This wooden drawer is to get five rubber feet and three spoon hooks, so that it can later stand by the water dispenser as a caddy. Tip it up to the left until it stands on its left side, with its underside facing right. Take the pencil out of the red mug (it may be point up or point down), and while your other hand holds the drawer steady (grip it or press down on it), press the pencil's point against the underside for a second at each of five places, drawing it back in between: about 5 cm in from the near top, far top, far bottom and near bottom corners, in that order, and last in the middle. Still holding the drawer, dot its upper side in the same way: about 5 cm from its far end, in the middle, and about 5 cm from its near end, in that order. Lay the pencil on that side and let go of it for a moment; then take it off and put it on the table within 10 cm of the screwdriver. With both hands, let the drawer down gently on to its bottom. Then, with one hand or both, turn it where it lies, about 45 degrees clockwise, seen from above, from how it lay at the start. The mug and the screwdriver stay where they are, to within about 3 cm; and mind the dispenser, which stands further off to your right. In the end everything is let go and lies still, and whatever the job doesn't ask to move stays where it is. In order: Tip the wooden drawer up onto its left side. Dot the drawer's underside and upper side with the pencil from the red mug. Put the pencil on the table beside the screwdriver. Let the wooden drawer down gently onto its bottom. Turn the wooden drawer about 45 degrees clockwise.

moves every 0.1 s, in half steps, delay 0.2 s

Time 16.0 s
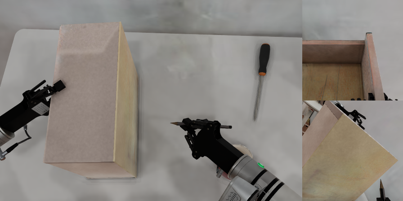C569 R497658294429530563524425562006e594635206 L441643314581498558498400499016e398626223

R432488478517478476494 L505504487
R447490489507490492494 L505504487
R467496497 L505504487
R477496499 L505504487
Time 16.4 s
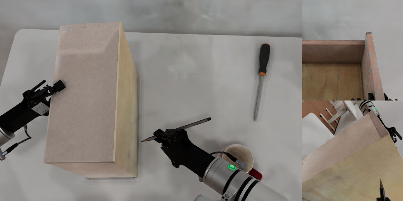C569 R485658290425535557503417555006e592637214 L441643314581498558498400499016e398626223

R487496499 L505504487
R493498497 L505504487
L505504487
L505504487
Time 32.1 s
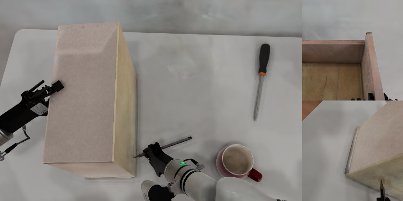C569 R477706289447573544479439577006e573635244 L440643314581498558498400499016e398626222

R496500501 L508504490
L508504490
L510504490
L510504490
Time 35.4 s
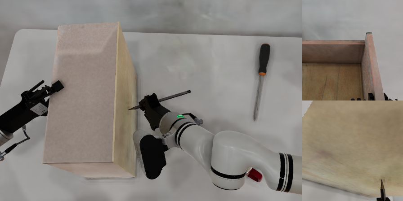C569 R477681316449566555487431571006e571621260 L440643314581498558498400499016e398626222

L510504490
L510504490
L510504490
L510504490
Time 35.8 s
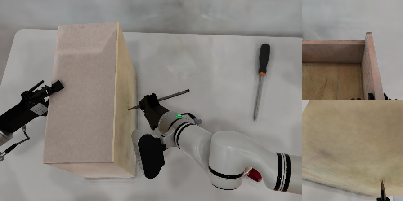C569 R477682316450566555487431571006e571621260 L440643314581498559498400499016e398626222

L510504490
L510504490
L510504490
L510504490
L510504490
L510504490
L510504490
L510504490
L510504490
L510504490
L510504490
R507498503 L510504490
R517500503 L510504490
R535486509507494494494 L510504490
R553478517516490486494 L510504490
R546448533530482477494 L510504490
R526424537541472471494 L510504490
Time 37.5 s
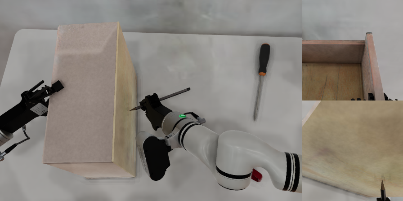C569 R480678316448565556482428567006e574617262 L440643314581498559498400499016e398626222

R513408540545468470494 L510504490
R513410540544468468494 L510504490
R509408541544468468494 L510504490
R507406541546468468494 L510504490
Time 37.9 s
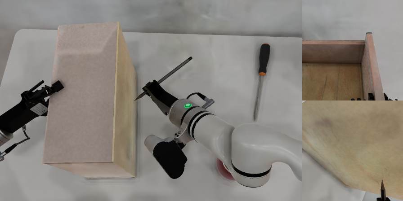C569 R481661321446558561453419535006e579604267 L440643314581498559498400499016e398626222

R501408543547468470494 L510504490
R497408544547468472494 L510504490
R487410544547470472494 L510504490
R477414546549472471494 L510504490
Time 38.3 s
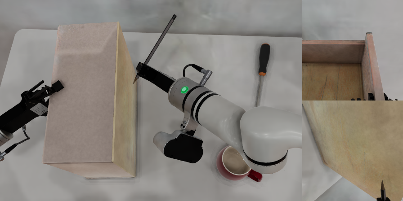C569 R479643327440549563432427493006e578587271 L440643314581498559498400499016e398626222

R458424542549472473494 L510504490
R446436542550472475494 L510504490
R431452539552474475494 L510504490
R420466538552474477494 L510504490
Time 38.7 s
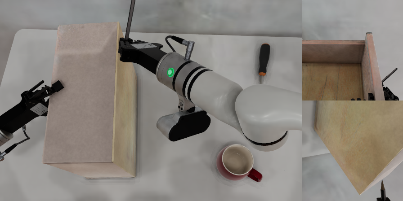C569 R470628334434539564426451454006e573577273 L440643314581498559498400499016e398626222

R416484530548474477494 L510504490
R423498531546476478494 L510504490
R451518521530486487494 L510504490
R482532512511496496495 L510504490
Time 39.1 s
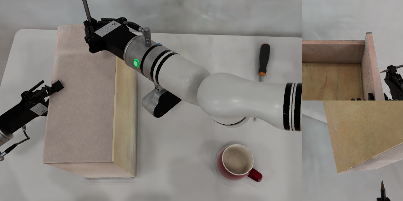C569 R451624340426527562434487426006e562581275 L440643314581498559498400499016e398626222

R502532510 L510504490
R507518513 L510504490
R509506512 L510504490
R509502512 L510504490
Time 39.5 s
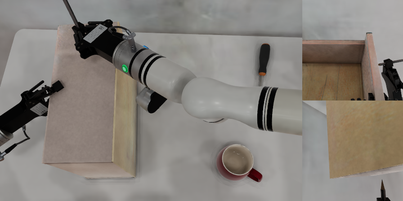C569 R449629340425527561435490425006e558586275 L440643314581498559498400499016e398626222

R509498512 L510504490
R509498512 L510504490
R509498512 L510504490
R509498512 L510504490
R506498509 L510504490
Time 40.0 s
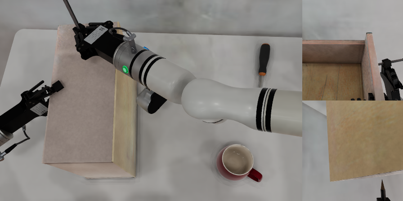C569 R449629340425527561435490425006e558587275 L440643314581498559498400499016e398626222

R503498505 L510504490
R503498503 L510504490
L510504490
L510504490
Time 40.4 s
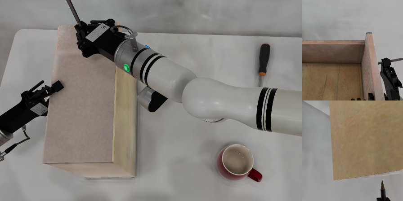C569 R450629341426526562434490426006e559588275 L440643314581498559498400499016e398626222

R502502500 L510504490
R502506500 L510504490
R500508498 L510504490
R499508496 L510504490
R499508496 L510504490
R500508498 L510504490
R497508497 L510504490
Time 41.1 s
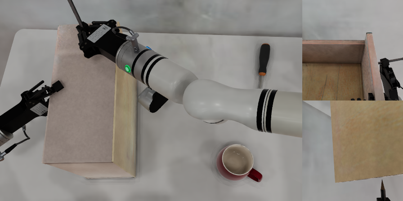C569 R451630341426526562434490426006e559589275 L440643314581498558498400499016e398626222

R500508498 L510504490
R500510498 L510504490
R500510500 L510504490
R500500500 L510504490
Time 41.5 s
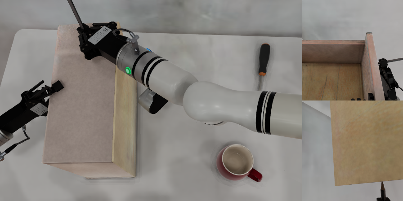C569 R450632341426526562434490426006e559590274 L440643314581498559498400499016e398626222

L510504490
L510504490
L510504490
R498502498 L510504490
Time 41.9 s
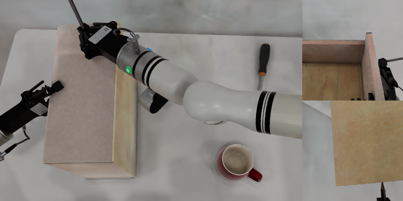C569 R451632341426526562434490426006e559590274 L440643314581498558498400499016e398626222

R498504500 L510504490
R500504500 L510504490
R500504498 L510504490
R500504498 L510504490
R500504498 L510504490
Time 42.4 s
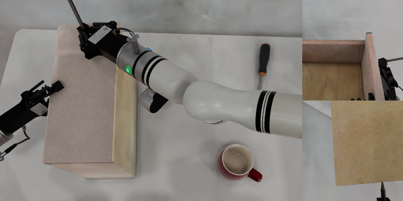C569 R450632341426526562434491426006e559589275 L440643314581498558498400499016e398626222

R500504498 L510504490
R500504498 L510504490
R500504500 L510504490
L510504490
R500504498 L510504490
R500504498 L510504490
L510504490
L510504490
L510504490
L510504490
L510504490
L510504490
R500492498 L510504490
R500482498 L510504490
R500470482502498500494 L510504490
R502460469506496501494 L510504490
R502468442508490500494 L510504490
R504478423508488500494 L510504490
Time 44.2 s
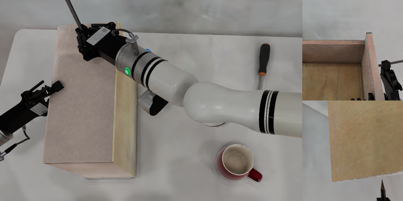C569 R450628337425526561435490424006e561587275 L440643314581498558498400499016e398626222

R504492413508486498494 L510504490
R504500413508486498494 L510504490
R505510436506490499494 L510504490
R503516456504494501494e517538494 L510504490
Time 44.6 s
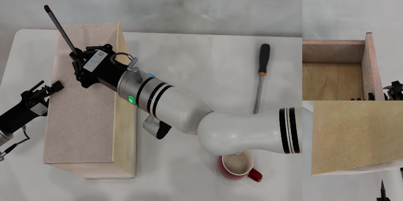C569 R450626319419524554443495418006e566587274 L440643314581498558498400499016e398626222

R502516481e511538494 L510504490
R500514492 L510504490
R500510502 L510504490
R501510504 L510504490
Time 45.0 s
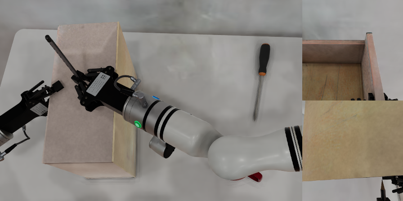C569 R451630313418523552446496416006e568592273 L440643314581498558498400499016e398626222

R500510502 L510504490
R500506502 L510504490
R500506502 L510504490
R500506502e502512498 L510504490
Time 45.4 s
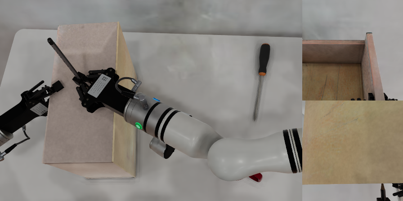C569 R450631313418522552446496416006e569594273 L440643314581498559498400499016e398626222

R500506502e503510497 L510504490
R502506502 L510504490
R502506502 L510504490
R502506502 L510504490
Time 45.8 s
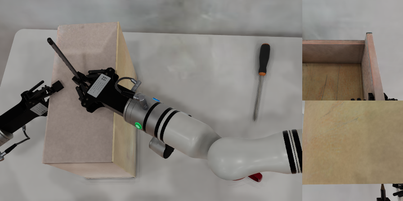C569 R450631313418522552446496416006e569595273 L440643314581498559498400499016e398626222

R502506500 L510504490
R502506500 L510504490
R502506502 L510504490
R502506502 L510504490
R502506500 L510504490
R502506500 L510504490
R502506502 L510504490
R502506502 L510504490
R502506500 L510504490
R502506500 L510504490
R502494502 L510504490
R502484502 L510504490
R501472484502498498494 L510504490
R500460469504494499494 L510504490
R498466441505490503494 L510504490
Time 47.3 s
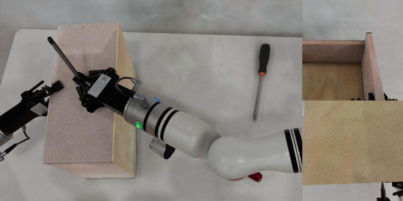C569 R451630312418523552446496416006e569593273 L440643314581498559498400499016e398626222

R500476424507488503494 L510504490
R498492413505484503494 L510504490
R499498418505486503494 L510504490
R501510436502490502494 L510504490
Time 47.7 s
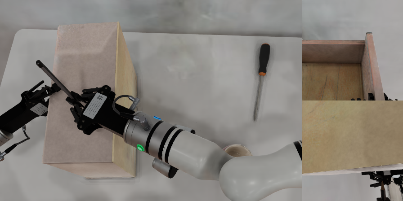C569 R450626296413521544454497411006e571592273 L440643314581498559498400499016e398626222

R498514451502492502494e512546487 L510504490
R500512480e512544487 L510504490
R498510492 L510504490
R498508502 L510504490
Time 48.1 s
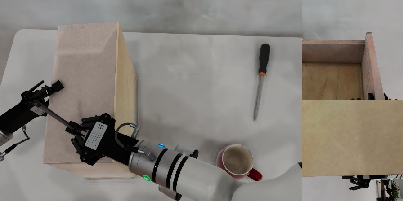C569 R450630286410521539460498409006e573598271 L440643314581498558498400499016e398626222

R498510502 L510504490
R498506502 L510504490
R500506502 L510504490
R500506502e507516492 L510504490
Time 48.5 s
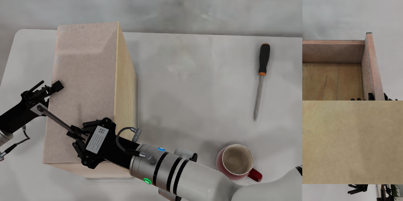C569 R450631286410519539459499409006e573602270 L440643314581498559498400499016e398626222

R500506502e507514494 L510504490
R503506503 L510504490
R502506502 L510504490
R502506502 L510504490
